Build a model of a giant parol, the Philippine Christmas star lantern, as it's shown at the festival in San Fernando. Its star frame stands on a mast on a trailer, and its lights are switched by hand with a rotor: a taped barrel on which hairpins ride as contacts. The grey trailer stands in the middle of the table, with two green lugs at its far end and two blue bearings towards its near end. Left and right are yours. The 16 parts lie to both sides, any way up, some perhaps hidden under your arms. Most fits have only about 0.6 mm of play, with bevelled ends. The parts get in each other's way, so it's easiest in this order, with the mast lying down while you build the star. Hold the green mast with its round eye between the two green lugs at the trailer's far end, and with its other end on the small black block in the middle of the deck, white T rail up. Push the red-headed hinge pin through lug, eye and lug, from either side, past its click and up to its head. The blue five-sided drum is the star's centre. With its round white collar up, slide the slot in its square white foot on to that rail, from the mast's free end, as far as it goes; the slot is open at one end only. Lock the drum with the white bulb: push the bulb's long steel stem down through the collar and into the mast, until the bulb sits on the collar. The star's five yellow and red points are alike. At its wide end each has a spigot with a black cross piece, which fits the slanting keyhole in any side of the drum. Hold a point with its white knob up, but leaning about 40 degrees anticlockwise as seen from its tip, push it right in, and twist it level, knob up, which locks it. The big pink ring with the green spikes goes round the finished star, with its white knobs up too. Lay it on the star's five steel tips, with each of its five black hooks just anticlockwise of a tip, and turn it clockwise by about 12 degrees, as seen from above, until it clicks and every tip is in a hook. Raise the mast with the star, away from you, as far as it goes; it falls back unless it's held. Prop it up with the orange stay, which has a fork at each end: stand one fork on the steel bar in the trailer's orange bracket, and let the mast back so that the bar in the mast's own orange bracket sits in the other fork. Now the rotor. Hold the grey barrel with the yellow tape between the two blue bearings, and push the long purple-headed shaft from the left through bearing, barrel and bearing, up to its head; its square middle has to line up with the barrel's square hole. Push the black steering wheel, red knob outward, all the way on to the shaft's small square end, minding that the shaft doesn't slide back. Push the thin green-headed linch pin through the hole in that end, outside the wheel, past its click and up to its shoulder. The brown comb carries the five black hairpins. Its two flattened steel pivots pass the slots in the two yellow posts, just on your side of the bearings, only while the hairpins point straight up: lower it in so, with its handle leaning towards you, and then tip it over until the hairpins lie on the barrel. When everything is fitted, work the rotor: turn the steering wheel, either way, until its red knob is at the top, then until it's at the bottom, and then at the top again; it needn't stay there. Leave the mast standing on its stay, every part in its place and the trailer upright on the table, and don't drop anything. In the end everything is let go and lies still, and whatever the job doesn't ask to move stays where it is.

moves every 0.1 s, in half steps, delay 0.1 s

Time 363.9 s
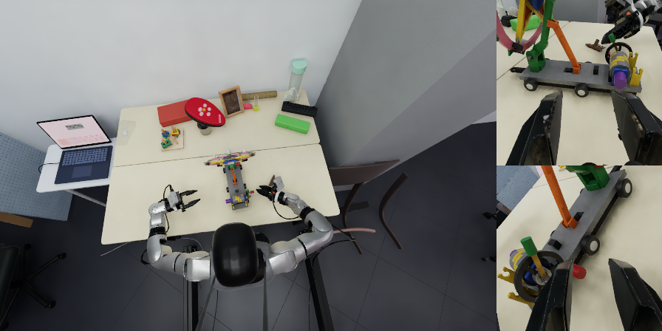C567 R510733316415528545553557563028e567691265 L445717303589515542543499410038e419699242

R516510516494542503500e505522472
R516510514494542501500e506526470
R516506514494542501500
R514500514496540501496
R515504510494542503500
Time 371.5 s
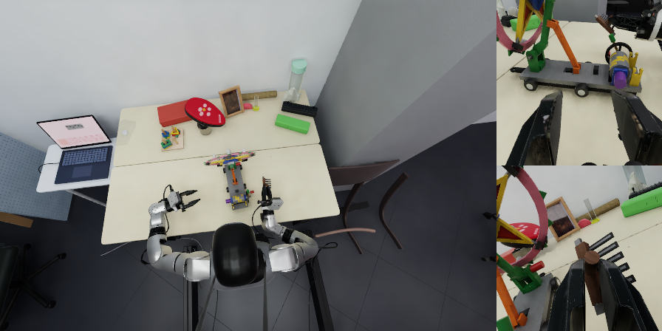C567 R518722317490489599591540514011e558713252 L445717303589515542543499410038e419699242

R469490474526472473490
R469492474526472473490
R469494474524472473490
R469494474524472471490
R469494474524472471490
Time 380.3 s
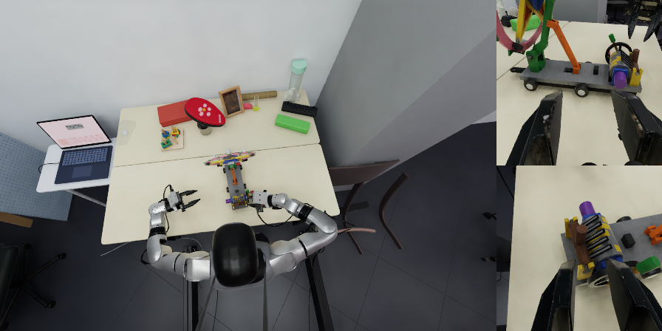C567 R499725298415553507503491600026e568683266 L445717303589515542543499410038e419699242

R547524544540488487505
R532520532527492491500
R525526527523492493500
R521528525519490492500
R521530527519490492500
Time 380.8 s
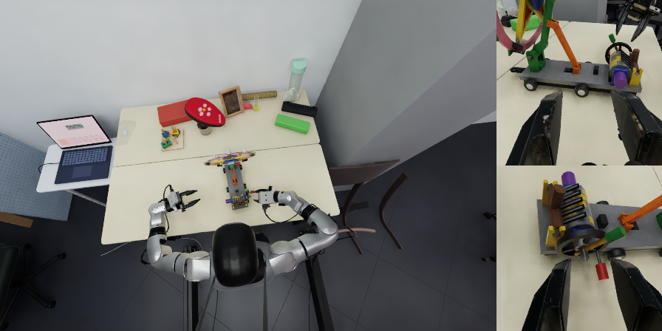C567 R505728305417554514494467594032e569684265 L445717303589515542543499410038e419699242

R521528523515492492500
R516520514511496493500
R513520510509494493500
R507518509511492495500
R507520511511492495500
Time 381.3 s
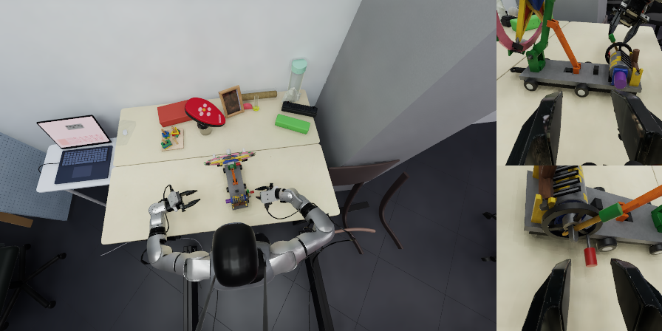C567 R507732309418555515488458590032e567688267 L445717303589515542543499410038e419699242

R507518511511492495500
R507518511511492495500
R507518509511492495500
R507514505506496497500
R508510501
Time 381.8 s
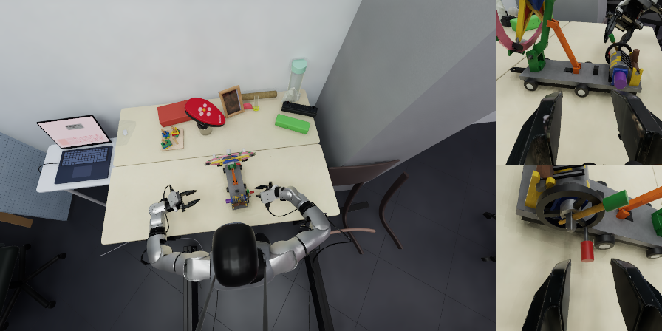C567 R507734311417554514482450585032e565691268 L445717303589515542543499410038e419699242

R506506501
R504506501
R504506499
R504506499
R504506499
R504504501
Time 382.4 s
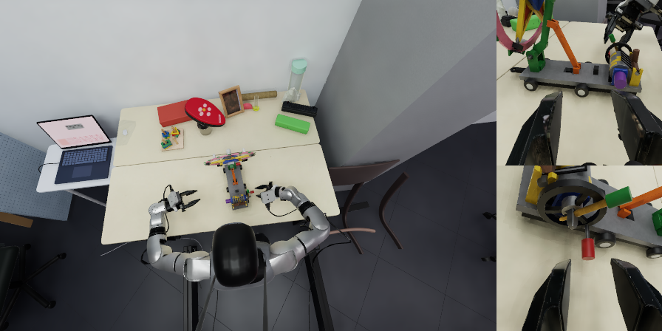C567 R507735311417555514481450584032e565692268 L445717303589515542543499410038e419699242

R504502501
R504502501
hold
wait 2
R492506503
R483512504
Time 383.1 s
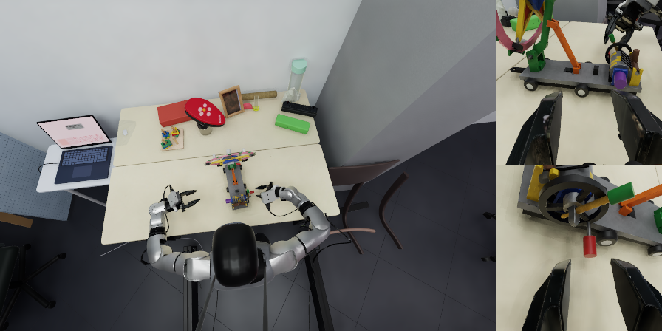C567 R508735311418555514481450585032e565692268 L445717303589515542543499410038e419699242

R479516505
R481510504
R485508504
R483508504
R481508504
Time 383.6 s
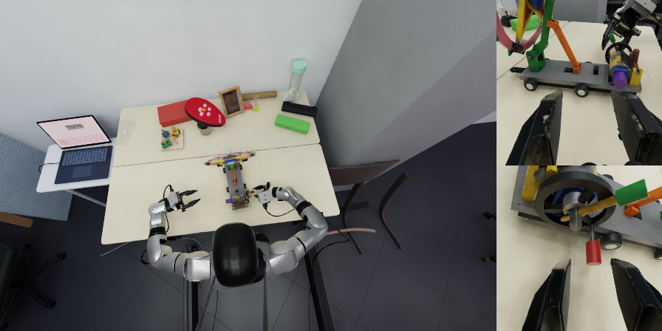C567 R505738312418556514481451585032e563694270 L445717303589515542543499410038e419699242

R483508504
R487504504
R490502503
R494498503
R494498501
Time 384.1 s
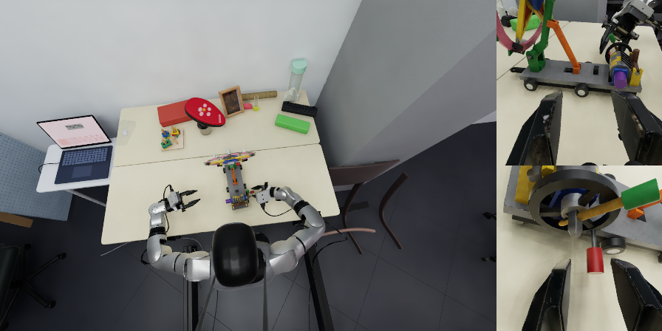C567 R503740312418556514481451585032e562695271 L445717303589515542543499410038e419699242

R494498501
R494496501500498502469
R496498499500498502469
R498498500500498500483
R498498498500498500490
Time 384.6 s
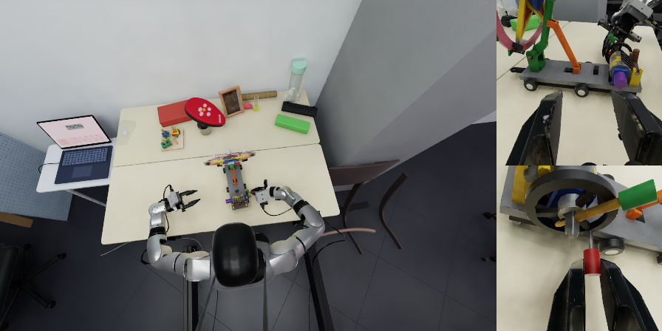C567 R502740313418555514481450585011e561696271 L445717303589515542543499410038e419699242

R498498498500498500490
R498498498500500502490
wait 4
R499506494
R502514488
R503518480
R503520474
R504516470
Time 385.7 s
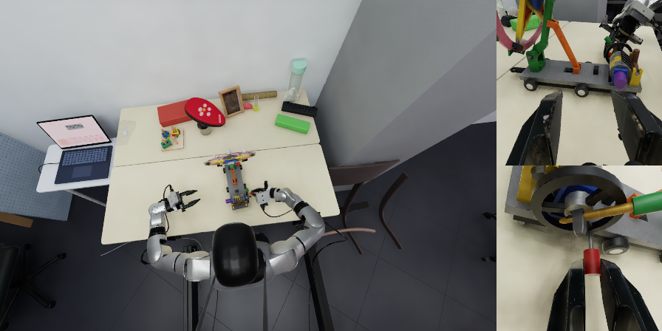C567 R503742311418555515483450585011e562696269 L445717303589515542543499410038e419699242

R504510470
R504504472
R503498474
R503494474
R503490474
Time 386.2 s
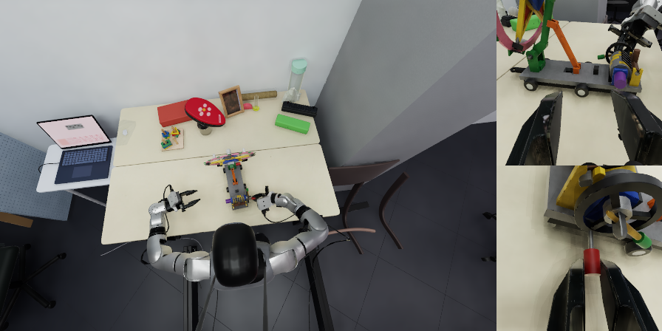C567 R504742305418555514482451585011e565695267 L445717303589515542543499410038e419699242

R503486478
R502482482
R502480486
R500478488
R499476492
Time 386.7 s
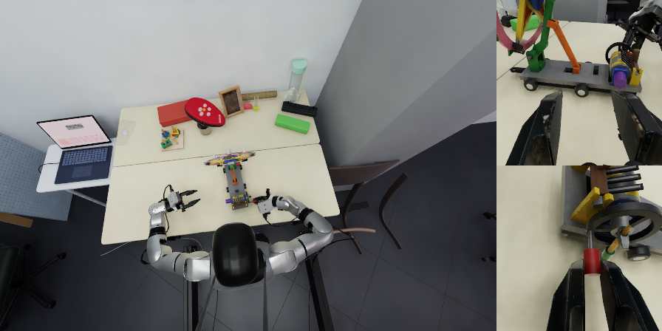C567 R505739301418555514481450585011e567691264 L445717303589515542543499410038e419699242

R499474496
R498474502
R497474506
R495476511
R494476515
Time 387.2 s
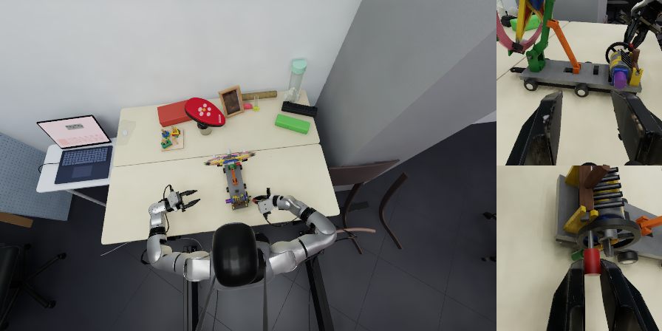C567 R505734301418555514481451585011e569688264 L445717303589515542543499410038e419699242

R494478519
R493480523
R492484529
R492490529
R492494531
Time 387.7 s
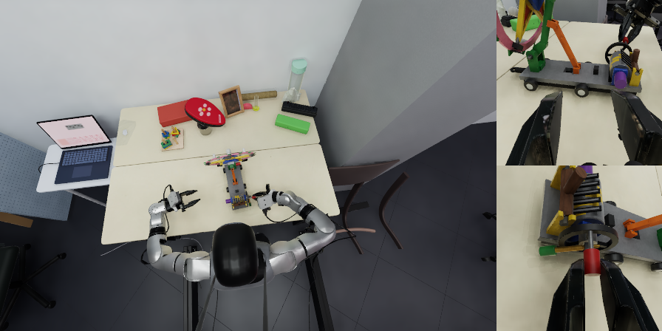C567 R504730305418556513480451585011e568687266 L445717303589515542543499410038e419699242

R492502529
R493508527
R493512525
R493516521
R496520520
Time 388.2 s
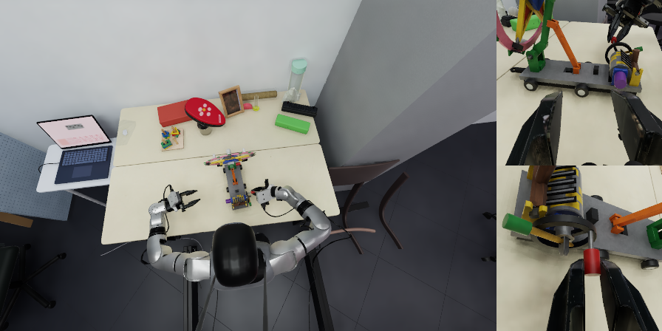C567 R503731311418555514482451585011e565690269 L445717303589515542543499410038e419699242

R496522514
R497526512
R497528506
R498530502
R501528496
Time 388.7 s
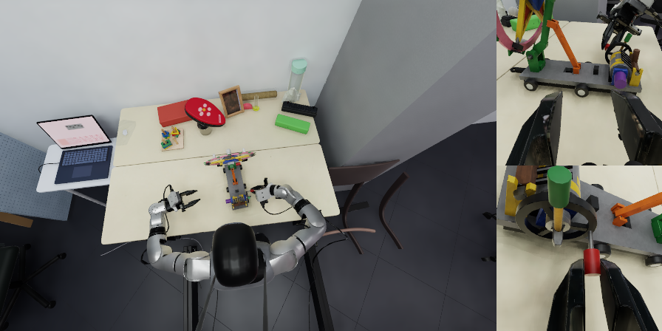C567 R502736314418555514482450585011e562694271 L445717303589515542543499410038e419699242

R501530492
R502528486
R502528482
R503524476
R504522472
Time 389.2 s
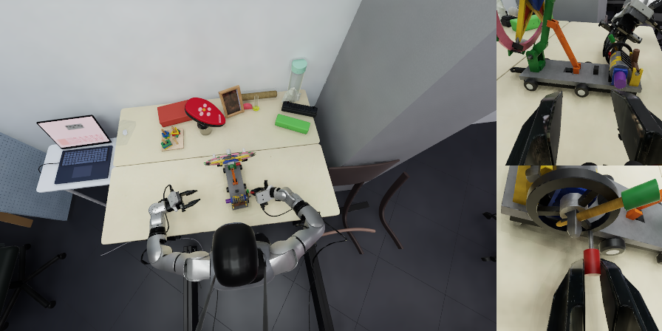C567 R502740312417554515483450585011e562696270 L445717303589515542543499410038e419699242

R504514470
R506508470
R504502472
R503498474
R505494476
